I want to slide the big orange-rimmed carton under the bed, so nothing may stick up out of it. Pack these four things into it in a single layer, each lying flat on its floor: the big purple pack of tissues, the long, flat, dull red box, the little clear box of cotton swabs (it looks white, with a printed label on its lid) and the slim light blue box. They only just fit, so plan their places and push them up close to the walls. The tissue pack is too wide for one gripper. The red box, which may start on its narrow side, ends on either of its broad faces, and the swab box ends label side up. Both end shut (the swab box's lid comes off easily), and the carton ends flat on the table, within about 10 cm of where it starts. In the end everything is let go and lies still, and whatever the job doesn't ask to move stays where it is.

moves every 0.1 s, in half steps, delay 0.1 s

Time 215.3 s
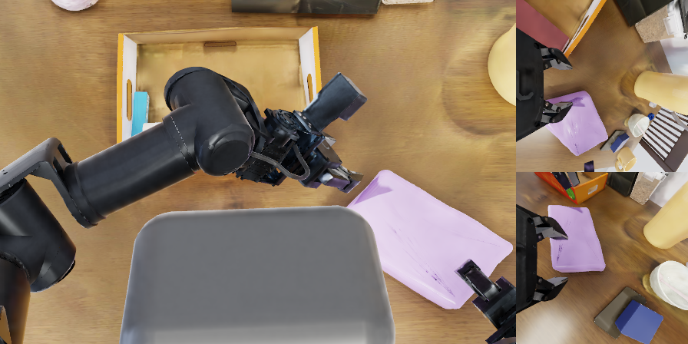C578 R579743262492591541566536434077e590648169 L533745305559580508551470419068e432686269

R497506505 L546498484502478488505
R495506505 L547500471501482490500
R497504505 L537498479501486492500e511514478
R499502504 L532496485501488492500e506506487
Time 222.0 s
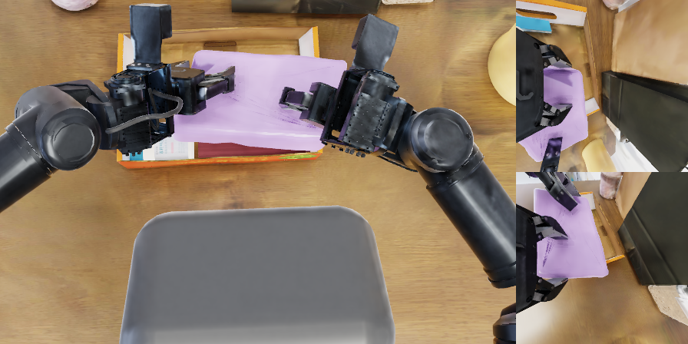C578 R515735329474592531590534475078e582690250 L478734344542572555591466476074e395676258

R449492539501490504500 L471496522499494496500
R445488538503490504500 L469496522502494498500
R463488523503494506500 L487496512
R468490517501494506500 L493496507
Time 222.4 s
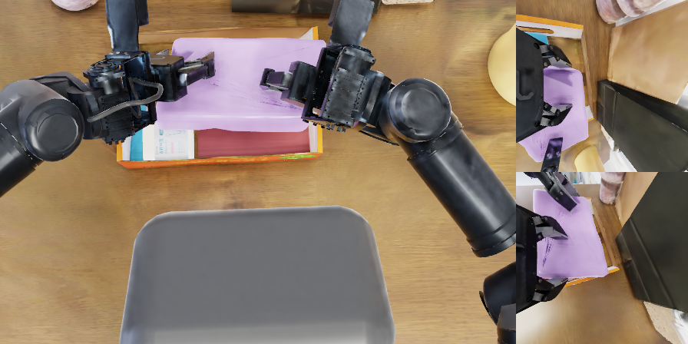C578 R509735335473591530591534479078e578689258 L471734348539572558592466481074e393674258

R468492517501494504500 L493496509499500496500
R464490517501494504500 L489494512
R468490515501494504500e494488527 L495494507499498496500
R471490512501496506500e499488524 L499494504
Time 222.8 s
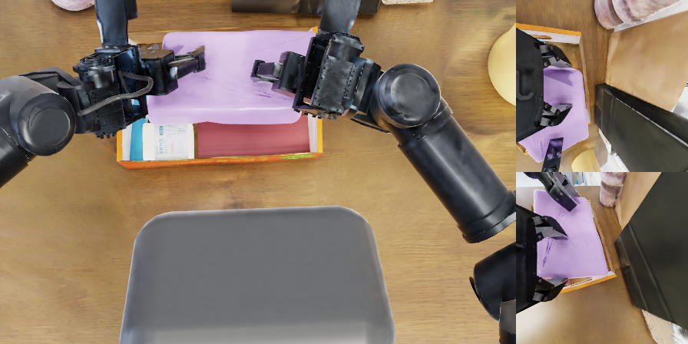C578 R505735339472592528592534481078e576688262 L467734351538572558592466482075e392673258

R477490511503496506500 L502496502
R477492509503496504500 L504498501
R477492509 L503496504499500496500
R473492508501496504500 L501494504
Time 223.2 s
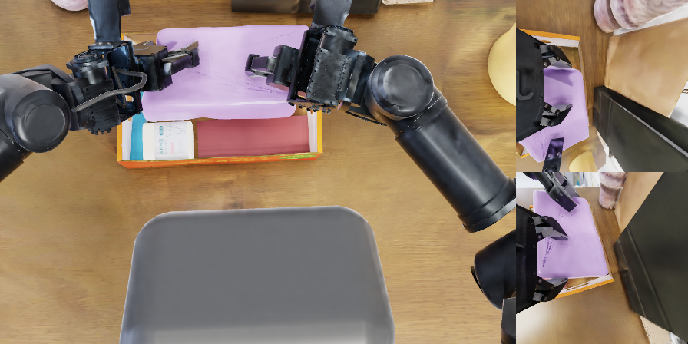C578 R504735341472592529592534482078e575687265 L465734352537572559592466484075e392673258

R478492505501496506500 L504494499
R482492500501496506500 L510494499
R486492498 L514494496
R486492500 L514494496
